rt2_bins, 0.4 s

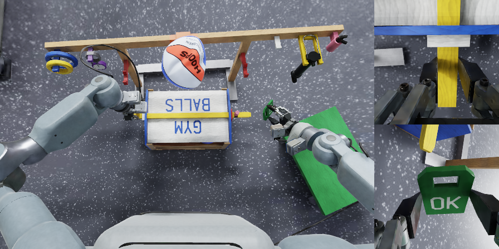R 447 -337 221, 63 37 -68, 65 24 72, 56. L 447 209 169, 0 -16 -99, -100 -2 0, 22. Camera 155 -8 1213, 24 1 -97, 0 -100 -1

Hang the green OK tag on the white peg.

0 147 127 151 167 141 86 144 128 128 128 128 128 128 234
